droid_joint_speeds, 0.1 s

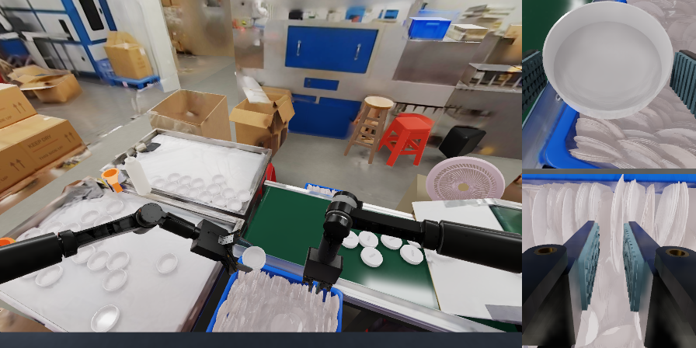R joints -26 63 -87 67 77 81, 392 -169 88, 1 -1 -100, -32 -95 0, 16. L joints 29 50 -77 56 -46 -101, 462 43 158, -1 -74 -67, -100 -1 2, 78. Torso joints 324. Base. Camera 107 0 838, 76 1 -65, 0 -100 -1

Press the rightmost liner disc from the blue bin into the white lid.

[-0.17, -0.07, -0.05, -0.15, -0.09, 0.02, 0.79, 0.00, 0.00, 0.00, 0.00, 0.00, 0.00, 0.22, 0.000, 0.000, 0.000, 0.00]
